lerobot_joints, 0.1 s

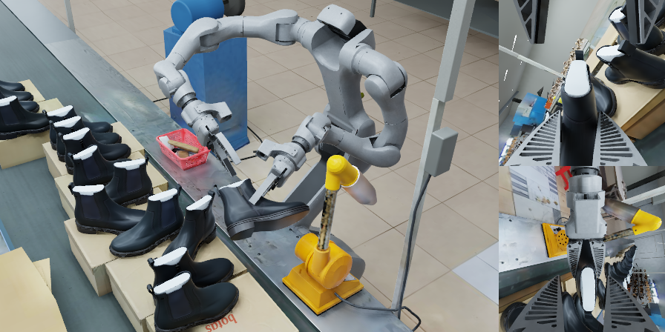R joints 21 -37 -101 -75 7 53 27, 495 136 361, -10 86 -50, 15 51 85, 79. L joints 91 5 29 -144 100 57 -41, 509 253 299, 90 31 -31, -12 -51 -85, 63. Camera 1226 1317 1312, -46 -69 -56, -83 55 0
{"right_j1.pos": 20.6, "right_j2.pos": -37.0, "right_j3.pos": -101.3, "right_j4.pos": -75.1, "right_j5.pos": 6.8, "right_j6.pos": 53.2, "right_j7.pos": 27.2, "right_grip.pos": 66, "left_j1.pos": 91.3, "left_j2.pos": 5.3, "left_j3.pos": 29.4, "left_j4.pos": -143.7, "left_j5.pos": 100.2, "left_j6.pos": 56.5, "left_j7.pos": -41.3, "left_grip.pos": 52}

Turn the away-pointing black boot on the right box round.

{"right_j1.pos": 12.6, "right_j2.pos": -46.4, "right_j3.pos": -96.7, "right_j4.pos": -88.2, "right_j5.pos": -4.5, "right_j6.pos": 41.6, "right_j7.pos": 15.2, "right_grip.pos": 67, "left_j1.pos": 83.5, "left_j2.pos": 2.8, "left_j3.pos": 25.7, "left_j4.pos": -135.6, "left_j5.pos": 101.3, "left_j6.pos": 56.8, "left_j7.pos": -41.2, "left_grip.pos": 18}
